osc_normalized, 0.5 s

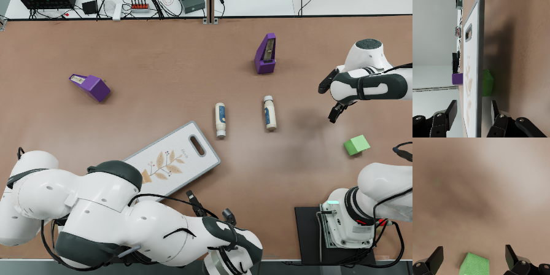R 360 -525 97, -23 -16 -96, 71 -70 -5, 89. L 30 91 85, 81 50 -30, -25 -16 -95, 53. Camera -85 17 1041, 35 2 -94, 0 -100 -2

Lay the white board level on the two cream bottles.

[-0.210, -0.198, 0.020, -0.066, 0.111, -0.345, -0.99, -0.001, 0.000, 0.001, -0.004, 0.003, -0.001, -0.18]
